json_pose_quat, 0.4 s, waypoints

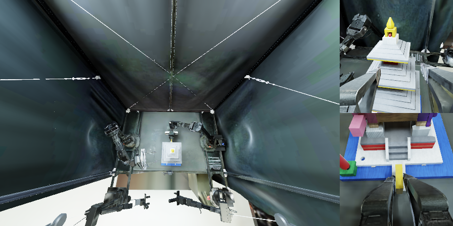R 19 -18 49, -84 -1 -54, -1 100 -1, 10. L -166 119 382, 18 -98 -4, -98 -18 4, 60. Camera -180 15 1234, 43 -1 -90, 1 -100 1
{"right": {"position": [0.019, -0.018, 0.049], "rotation": [0.480, -0.001, -0.877, 0.007], "gripper": 0.010}, "left": {"position": [-0.166, 0.119, 0.382], "rotation": [0.455, 0.564, -0.449, 0.523], "gripper": 0.060}}

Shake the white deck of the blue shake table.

{"right": {"position": [0.044, -0.018, 0.041], "rotation": [0.463, -0.013, -0.886, -0.006], "gripper": 0.064}, "left": {"position": [-0.165, 0.119, 0.383], "rotation": [0.456, 0.563, -0.447, 0.524]}}
